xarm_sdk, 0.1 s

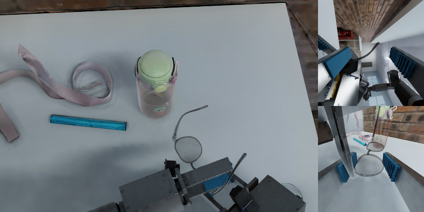R 307 -88 76, 74 60 -29, 63 -77 2, 50. L 286 -95 180, 28 -95 13, -4 12 99, 74. Camera 81 23 870, 44 -2 -90, -6 -100 0
right.set_servo_cartesian([307.0, -87.7, 76.1, 176.1, -72.8, 43.0])
right.set_gripper_position(570)
left.set_servo_cartesian([285.7, -95.3, 179.7, 82.6, -0.2, 16.3])
left.set_gripper_position(850)

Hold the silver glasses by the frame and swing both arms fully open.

right.set_servo_cartesian([306.9, -89.5, 73.3, 177.2, -72.8, 41.9])
right.set_gripper_position(77)
left.set_servo_cartesian([282.4, -96.7, 179.1, 82.6, 0.7, 16.0])
